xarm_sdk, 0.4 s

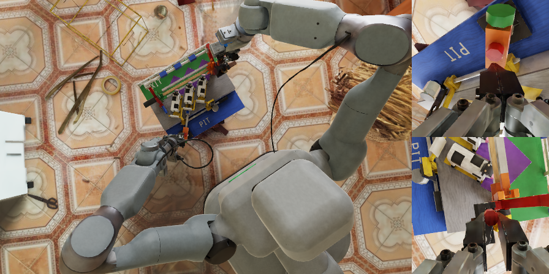R 479 -145 505, 4 32 -95, 99 -16 -1, 12. L 338 128 376, 13 -44 -89, 63 73 -27, 0. Camera 223 91 1533, 4 -3 -100, -56 -83 0
right.set_servo_cartesian([478.8, -144.6, 504.6, -179.4, -19.0, 80.7])
right.set_gripper_position(105)
left.set_servo_cartesian([337.7, 127.9, 375.6, -163.2, 21.7, 145.2])
left.set_gripper_position(0)

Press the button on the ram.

right.set_servo_cartesian([478.7, -144.6, 504.6, -179.4, -19.0, 80.8])
right.set_gripper_position(0)
left.set_servo_cartesian([332.1, 129.4, 373.0, -163.0, 21.0, 145.3])
